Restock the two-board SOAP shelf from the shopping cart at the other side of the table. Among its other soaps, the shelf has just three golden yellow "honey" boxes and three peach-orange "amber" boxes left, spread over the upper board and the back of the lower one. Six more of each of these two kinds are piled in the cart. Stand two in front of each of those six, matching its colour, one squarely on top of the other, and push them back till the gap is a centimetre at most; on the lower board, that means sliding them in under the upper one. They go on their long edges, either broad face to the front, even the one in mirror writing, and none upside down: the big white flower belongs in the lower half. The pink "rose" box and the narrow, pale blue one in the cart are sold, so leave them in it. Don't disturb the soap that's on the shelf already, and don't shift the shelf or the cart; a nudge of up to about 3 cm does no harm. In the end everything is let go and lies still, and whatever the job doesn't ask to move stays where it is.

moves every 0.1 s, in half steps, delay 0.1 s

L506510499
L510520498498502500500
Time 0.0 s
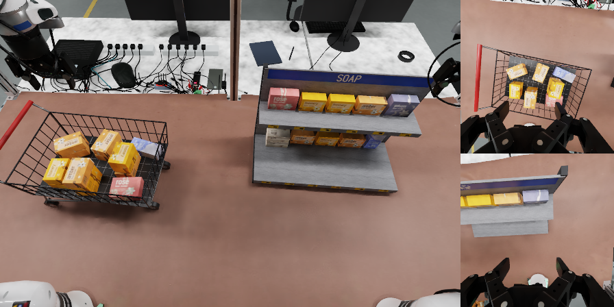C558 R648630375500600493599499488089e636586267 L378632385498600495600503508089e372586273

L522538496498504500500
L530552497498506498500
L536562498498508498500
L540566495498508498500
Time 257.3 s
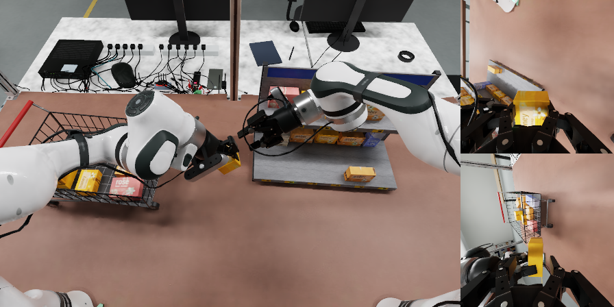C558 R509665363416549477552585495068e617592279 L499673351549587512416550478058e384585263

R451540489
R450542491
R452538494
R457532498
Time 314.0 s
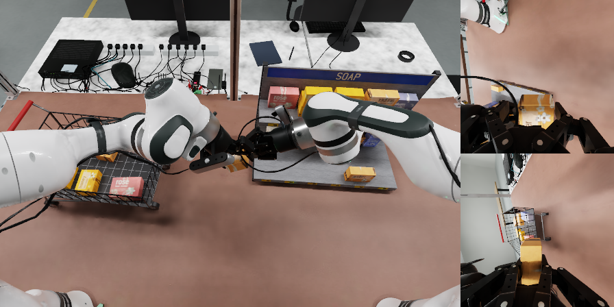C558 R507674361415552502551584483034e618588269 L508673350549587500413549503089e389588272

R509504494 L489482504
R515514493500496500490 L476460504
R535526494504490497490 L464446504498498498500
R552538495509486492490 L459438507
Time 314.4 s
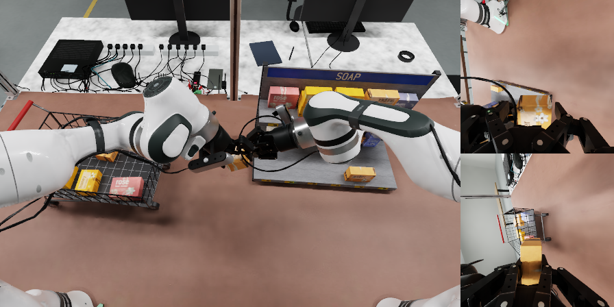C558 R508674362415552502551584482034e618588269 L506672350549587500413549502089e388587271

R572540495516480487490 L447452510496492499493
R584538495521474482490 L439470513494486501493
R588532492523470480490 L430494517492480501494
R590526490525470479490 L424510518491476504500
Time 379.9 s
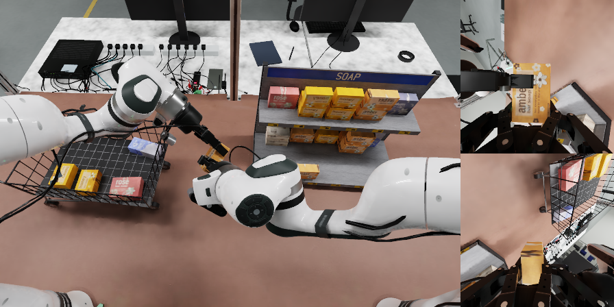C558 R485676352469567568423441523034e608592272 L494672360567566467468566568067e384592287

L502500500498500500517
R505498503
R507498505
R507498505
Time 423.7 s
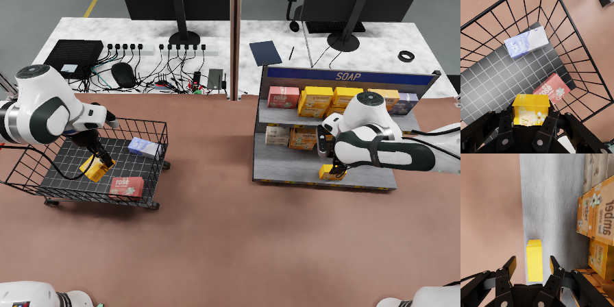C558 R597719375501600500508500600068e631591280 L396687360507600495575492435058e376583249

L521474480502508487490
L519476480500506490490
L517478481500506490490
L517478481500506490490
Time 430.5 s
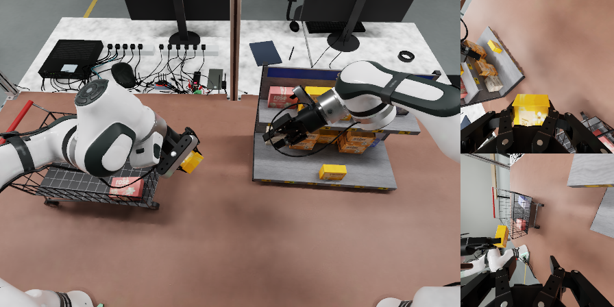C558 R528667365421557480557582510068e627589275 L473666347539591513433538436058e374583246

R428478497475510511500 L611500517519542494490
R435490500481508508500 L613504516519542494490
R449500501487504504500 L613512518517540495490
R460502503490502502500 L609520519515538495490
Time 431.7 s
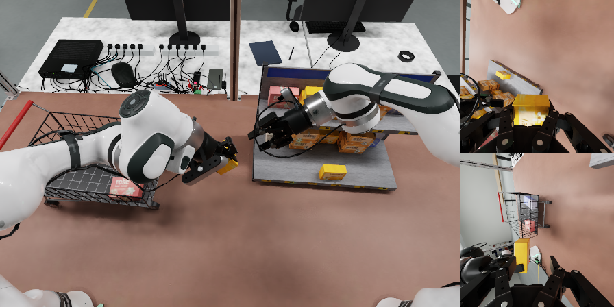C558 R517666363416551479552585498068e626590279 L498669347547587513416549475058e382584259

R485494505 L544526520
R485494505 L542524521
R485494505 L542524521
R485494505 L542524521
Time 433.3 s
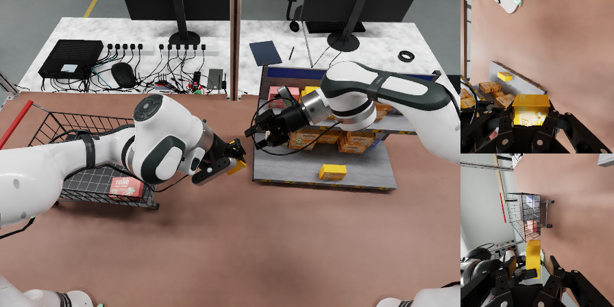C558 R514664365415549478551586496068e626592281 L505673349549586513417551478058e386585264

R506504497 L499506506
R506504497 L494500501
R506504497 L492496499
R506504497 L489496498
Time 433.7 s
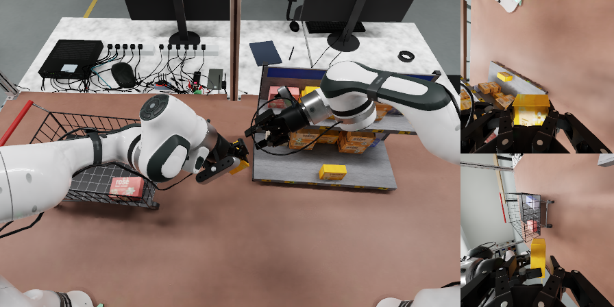C558 R514664365415549478551586496068e626592281 L506674350549586512417551478058e388586267

R506504497 L489498498
R506504497 L489498498
R506502497 L489498498
R504502497 L489498498
R504500497 L489498496
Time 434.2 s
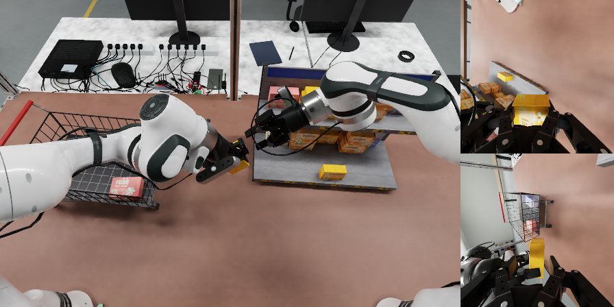C558 R515665365416549478551586496068e626592281 L506674350549586512417551478058e388586267

R504500497 L489498496
L489498496
L487498498
L487498498
L489498496
L489498496
L491498496
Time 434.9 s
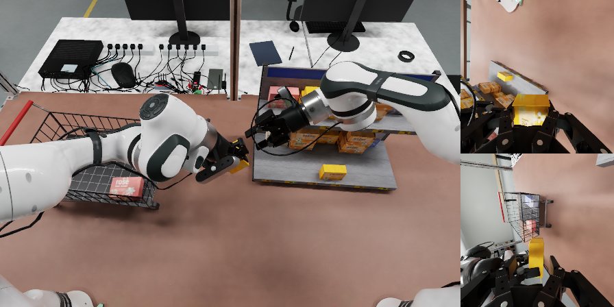C558 R515665364416550478552586496068e626592281 L506674350549586513417551478058e387586267

L489498496
R493506495498502498500 L489498496
R484512491 L489498496
R469524487494504499500 L489498496
R454534484492504499500 L489498496
R447540487494506501500 L491498494
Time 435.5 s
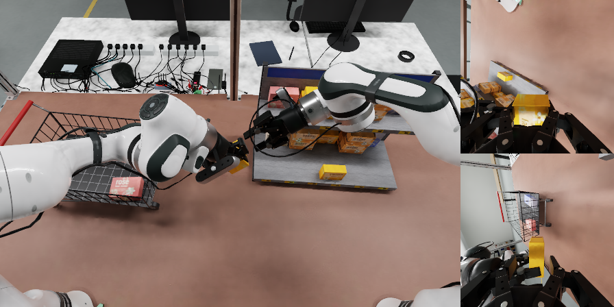C558 R513666363416550477552585494068e626592282 L506674350549586513417551478058e387586267

R441542490496504503500 L491498494
R444538494496504503500 L491498494
R449532497497504505500 L491498494
R458524502499504504500 L491498494
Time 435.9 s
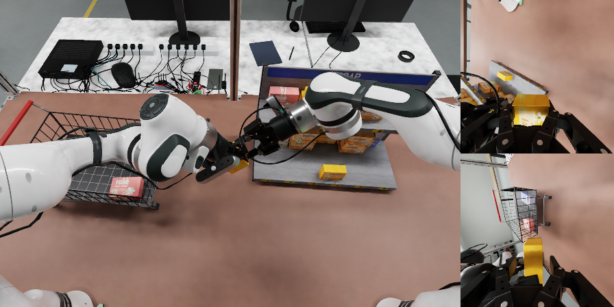C558 R507671360417551476554584493068e624593284 L506674350549586513417551477058e387586267

R465516506499504504500 L491498494
R469510508499504504460 L491498494
R473506509499504506460 L491500494
R480500512499504506460 L493500493
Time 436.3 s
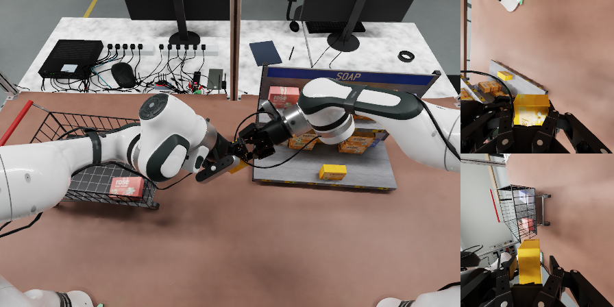C558 R504674359417551476554584492057e623594285 L506674350549586513417551477058e387586267

R484498513499504506460 L495502495
R486500515499506506466 L498496498
R488502514499506504466
R488502514499506504466
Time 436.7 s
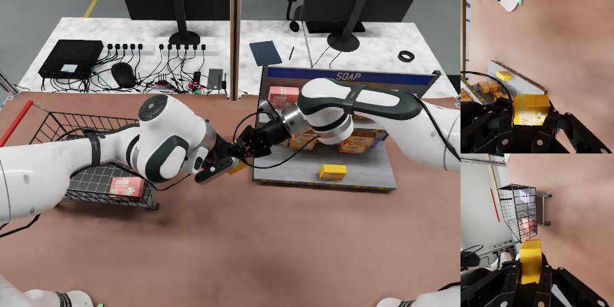C558 R503674358417551476554584493034e623594285 L505674350548587513417550477058e387586266

R488502514499506504490
R488502514499506506490 L496496499500502500532
R488502514499506506490 L495494497500502500532
R488502514499504506490 L495494497500502500532
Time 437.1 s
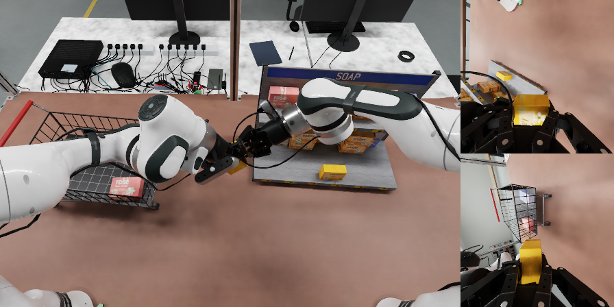C558 R503674359417551476554584493034e623594286 L505674350548587513417550477063e387586266

R488500512499504506490 L495496497500502502521
R487496508499502506490 L497502496500502502508
R487494508499502506490 L497508496
R494502509 L489494494
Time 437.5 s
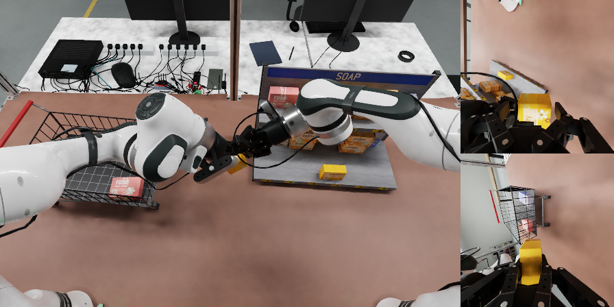C558 R503675359417551477554584492034e623594286 L505672350549586514417551478089e386586265

R502512510 L478476492
R521524513507496503490 L466460490
R539534515514492499490 L455448490
R559536514523486494490 L447454489
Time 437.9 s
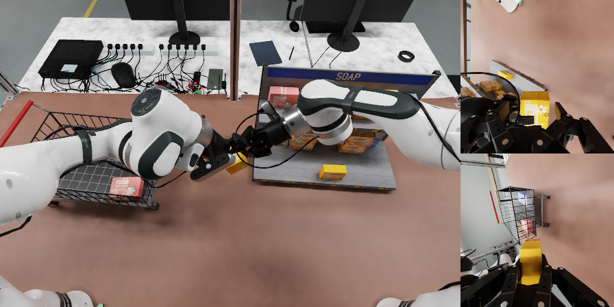C558 R504676360417551477554584493034e623595287 L502668349548587514416550478089e384585262

R570532508528480489490 L441466490
R578526502532476486490 L435478491
R581520498532474486490 L433488492495504497500
R584516493534474484490 L431490492495506495500
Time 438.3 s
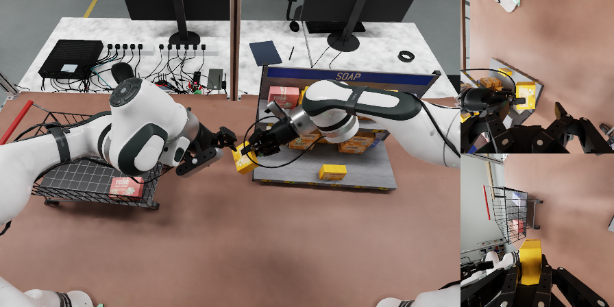C558 R513682363422559477559581508034e625595287 L494661349546587515416548477089e380584255

R588514490534474484490 L432490494497506494500
R589514488535474481490 L432488494497506494500
R591514486535474481490 L433486492497506494500
R593514485533472482490 L437484491497506494500
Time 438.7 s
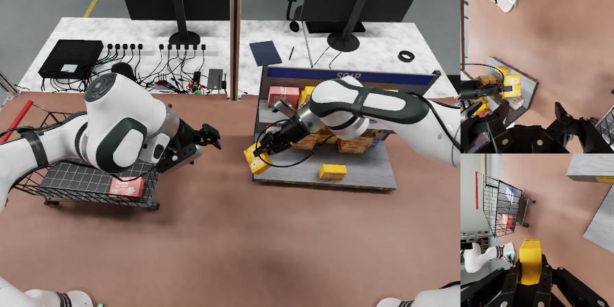C558 R524686365430568479563573527034e626593285 L482659349545588515415548476089e375583249

R593516485533472480490 L441484490497506492500
R593516487531470480490 L450486491497506492500
R591516488529470481490 L458490491497506492500
R591516488527468481490 L472492493497508492500
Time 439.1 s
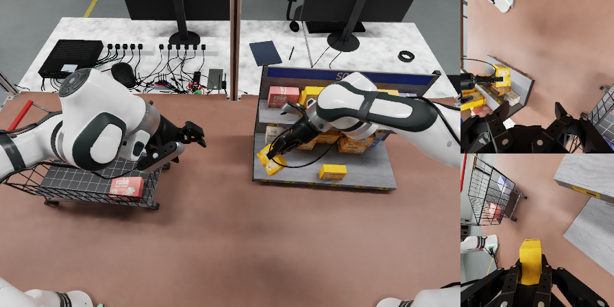C558 R536689366439577482564561546034e627591280 L472657349545588515415547476089e372584244

R591516488527468481490 L482494493499508492500
R591516488527468481490 L495498495499508492500
R591516488525466481490 L503500493497508492500
R591516486525466479490 L507500495497508492500
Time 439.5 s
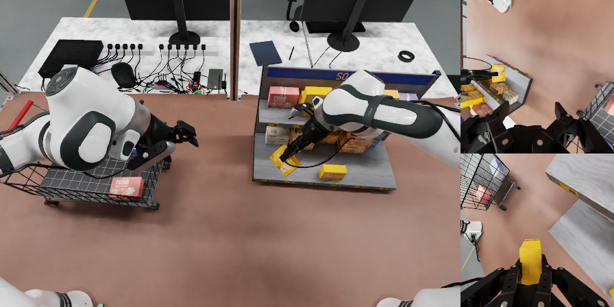C558 R548693367449585484561549562034e627590278 L468656349545588515415547476089e370584241

R591514488523466480490 L509500496497508492500
R591514488523464480490 L509498496497506492500
R591514488522464478490 L509498496497506492500
R592514490522464478490 L509498496497506492500
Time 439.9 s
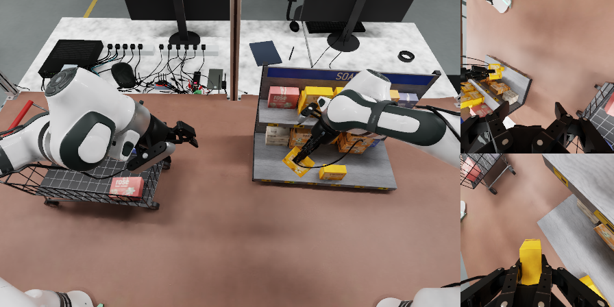C558 R560696368461591486554535576034e627589275 L468656349545588515415547476089e370584241

R590514492522464478490 L509498496497506492500
R591512498520464478490 L509498496497506492500
R590512502520464478490 L508500499499506494500
R589512506520464478490 L504500501499506496500
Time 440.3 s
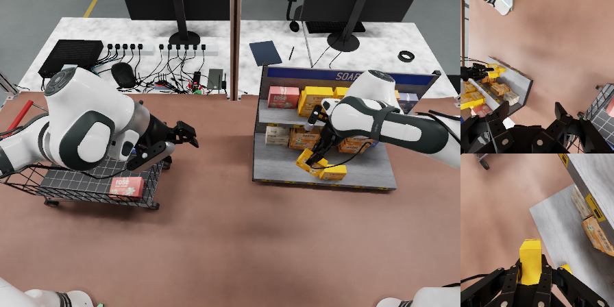C558 R572699369473596489543522587034e628588273 L469656348547587514416549476089e370584241

R587512509518462478490 L504502501
R585512511518462478490 L506502499
R586510515516462477490 L506502499
R584510515514462477490 L506502499
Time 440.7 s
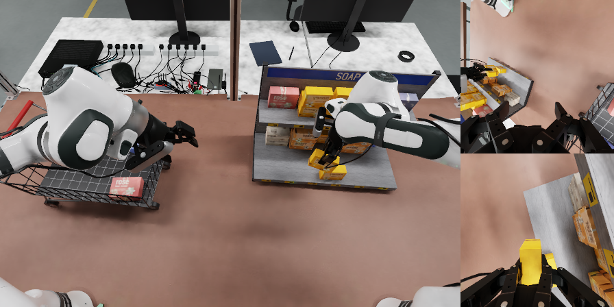C558 R583702372485599493529511595034e628588272 L469656348547587514416549477089e369584241

R578512516512464477490 L506502499
R557510510509472484490 L506502499
R542520507508478488490 L506502499
R531528504507480493490 L506502499
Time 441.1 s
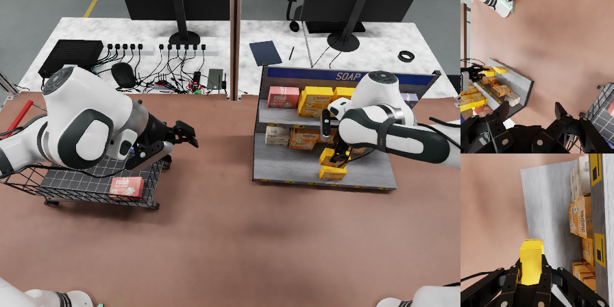C558 R593703375496600497516503599034e629588273 L469656348548587513416549478089e369584241

R527534503505482493490 L506502499
R521528502503486495490 L506502501
R514530501502490498490 L504502501
R511528502502492500490 L503502504
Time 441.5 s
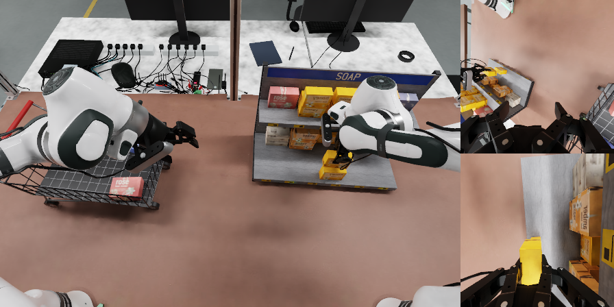C558 R596706375500600499511501599034e629588273 L469656348548587513416550478089e369584241

R509530503500492500490 L503502504
R508530501500492500490 L503502504
R506524501500494500490 L503502504
R506524501502494500490 L503502504
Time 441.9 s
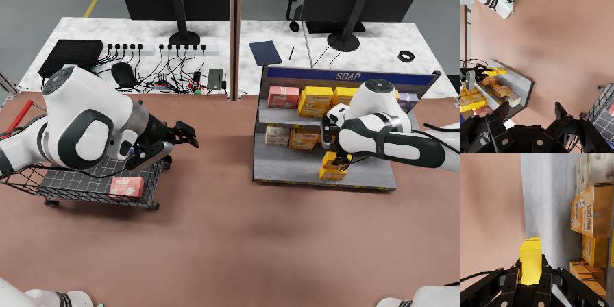C558 R597709375500600499511501599034e629588274 L469656348548587513416550478089e369584241

R506524501502494500490 L503502504
R506522501502494500490 L503502504
R506516499 L503502504
R506512501 L503502504
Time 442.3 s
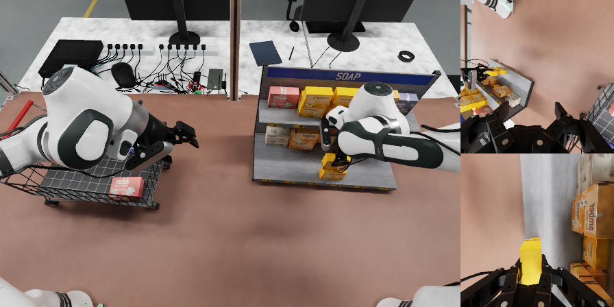C558 R597711375499600500510500600034e630589275 L469656348548587513416550478089e369584241

R506510501 L503502504
R506508501 L503500504
R506508501 L503498504
R506508501 L503496504
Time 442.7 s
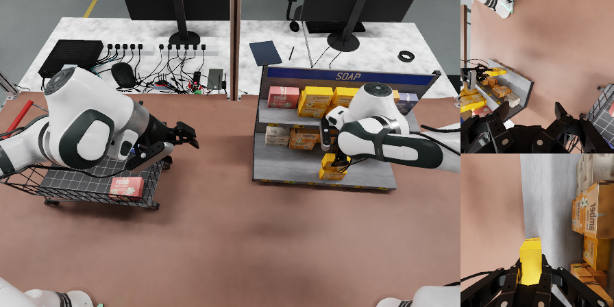C558 R597712375499600500510500600034e630589276 L469657348548587512416549478089e369584241

R506508501 L503496504
R506508501 L503496504
R504508499 L503496504
R504508499 L503496504
R502504500
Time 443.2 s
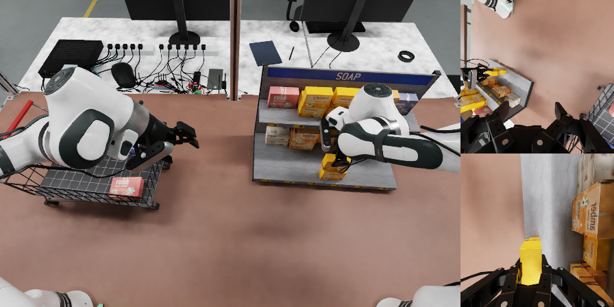C558 R597712375500600500509500600034e630589276 L469656348548587512416550478089e369584241

hold
hold
hold
hold
hold
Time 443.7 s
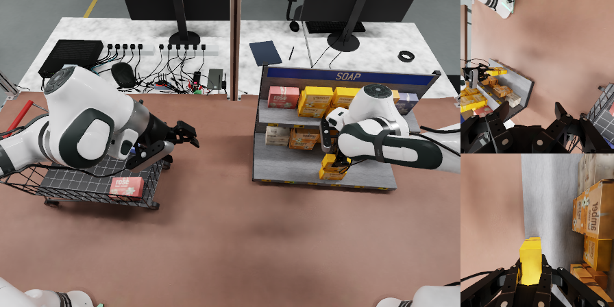C558 R598713375500600500508500600034e630589276 L469656348548587513416550478089e369584242

hold
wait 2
R504502501
R511502504
R516502507500500498490
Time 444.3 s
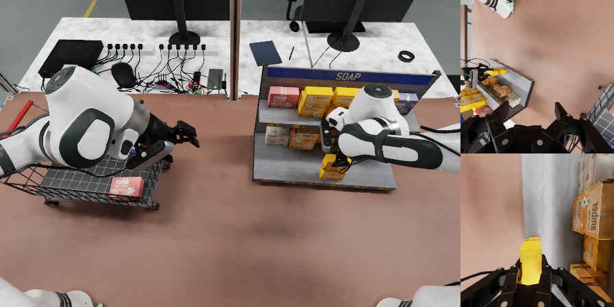C558 R598713375500600500508500600034e630589276 L469656348548587513416550478089e370584242

R516502507
R513504506
R509506506
R505506507
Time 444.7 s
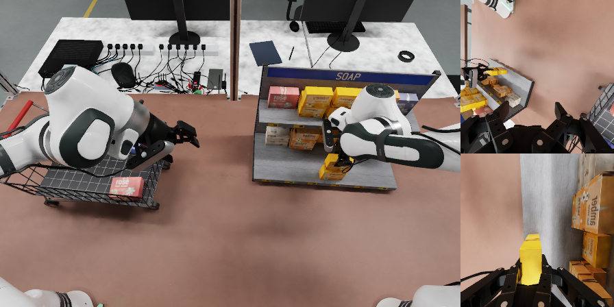C558 R600713376501600500508500600034e630589276 L469656348548587513416550478089e370584242

R503504506
R501502504
hold
hold
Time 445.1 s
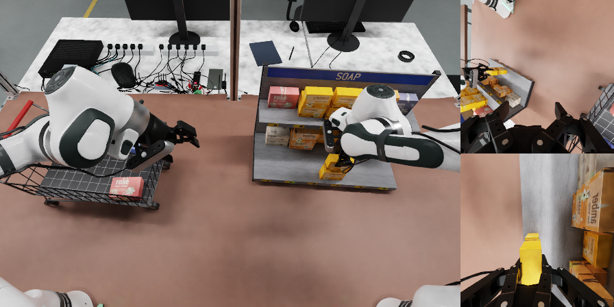C558 R601714376501600500508500600034e631589277 L469656348548587513416550478089e370584242

R499498504
R499498504
R499498504
R499498504
R499498504
R499498504
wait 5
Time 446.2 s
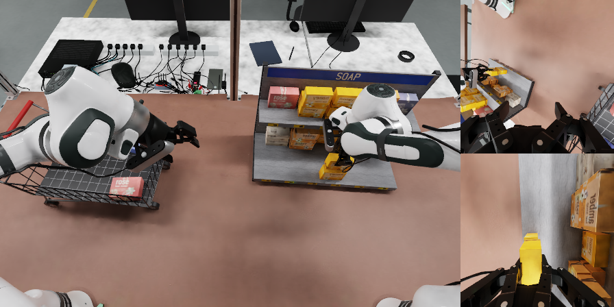C558 R601714377500600500508500600034e631589277 L469656348548587513416550478089e370584242

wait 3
R500502498
R500504498
R500506498
R500506498
R498508498
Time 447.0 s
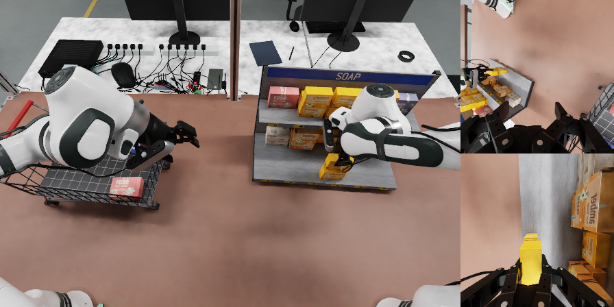C558 R601714377501600500508500600034e631590278 L469656348548587513416550478089e370584242

R498508498502502500490
R498508500
R498508500
R498506500
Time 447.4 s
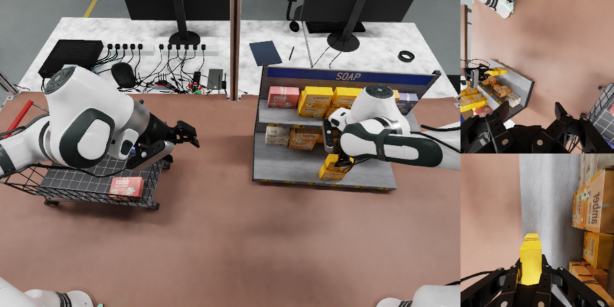C558 R601715377501600500507500600034e631590278 L469656348548587513416550478089e370584242

R498506500
R498504500502504500534
R496504501502504500534
R496504501502504500534
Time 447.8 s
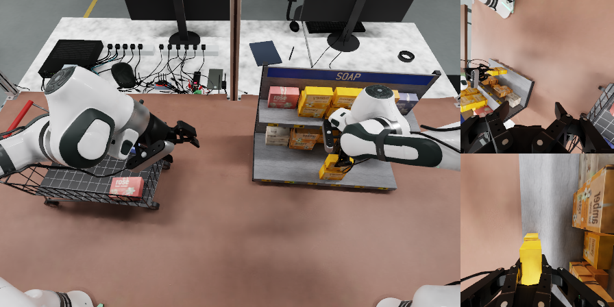C558 R601715377501600499507500600038e631590278 L469656348548587513416550478089e370584242

R496504501502504500525
R496504499502504500512
R496504499
R496504499
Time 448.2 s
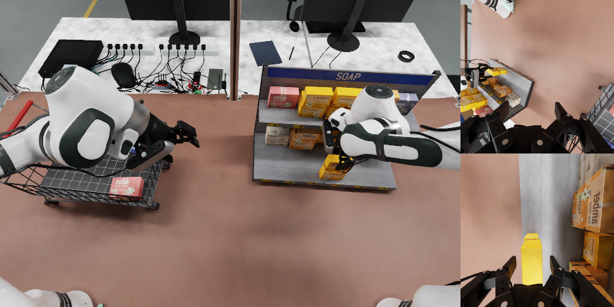C558 R601715377501600500507500600068e631590278 L469656348548587513416550478089e370584242

R498504498
R498504500
R498504498
R498504498
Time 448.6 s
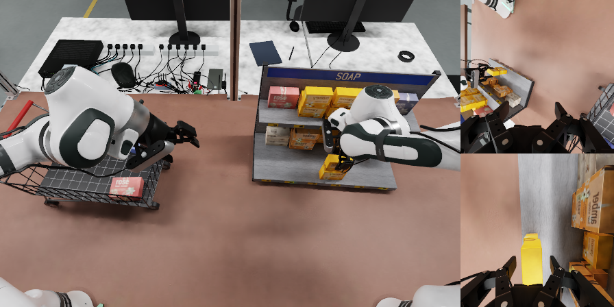C558 R601715377501600500508500600068e631590278 L469656348548587513416550478089e370584242

R498504498
R500504498
R500504498
R500482498
R500460498
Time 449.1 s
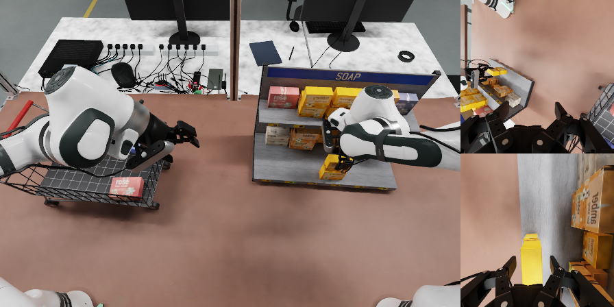C558 R601715377501600500508500600068e631590278 L469656348548587513416550478089e370584242

R499440496502498500500
R500424490
R502428475500488498500
R500438465500478498500
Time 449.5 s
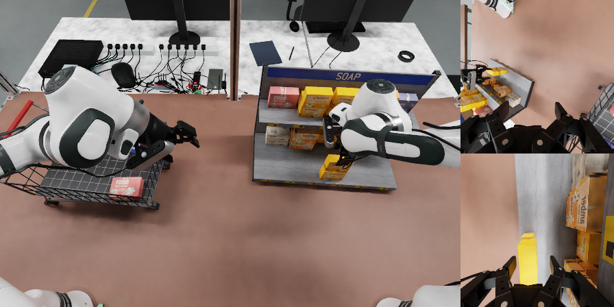C558 R601710380502600502508498600068e631589277 L469656348548587513416550478089e370584242

R498458454500466500467
R496474446500458500467
R499486437500452498469
R500490433500450498486
